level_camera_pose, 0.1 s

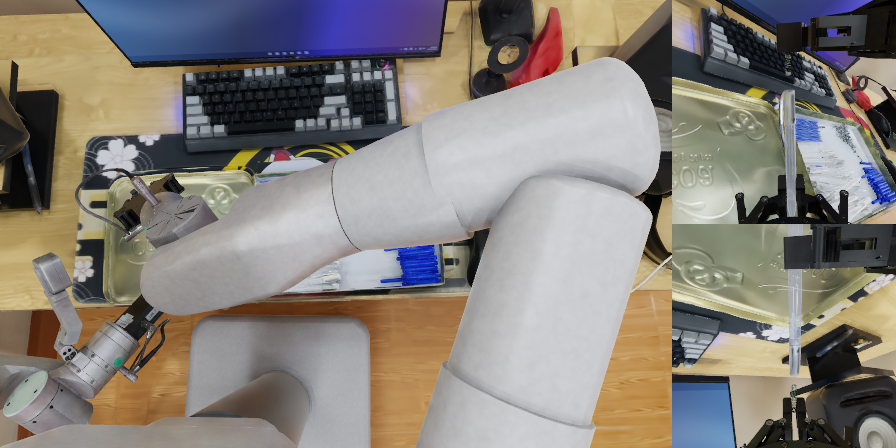R -273 602 187, -55 72 42, -71 -15 -68, 4. L -226 691 108, 53 33 78, 73 -65 -22, 8. Camera 768, -1 97 23, 100 1 0
R432651297445572542429485432004 L444673277553533578573435478008

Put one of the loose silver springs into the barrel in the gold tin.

R432651296445572542429485432000 L444673277553533578573435478000
